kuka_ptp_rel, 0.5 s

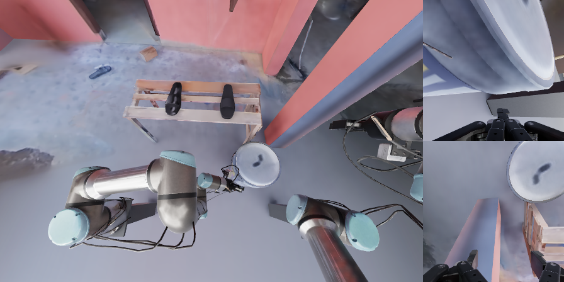R joints 71 -133 127 -110 -88 -11, 335 -465 754, 44 -11 -89, 13 99 -5, 73. L joints 5 -20 105 -227 -100 115, 147 -191 267, -11 -79 -60, -38 -53 76, 0. Camera 104 4 1178, 38 1 -92, 1 -100 -1

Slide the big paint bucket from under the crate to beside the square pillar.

R: PTP_REL {A1 -7.24, A2 0.39, A3 -2.91, A4 3.32, A5 5.05, A6 -7.48}
R: GRIP(78.6)
L: PTP_REL {A1 0.42, A2 -0.37, A3 -0.56, A4 0.98, A5 -0.33, A6 0.26}
L: GRIP(0.1)
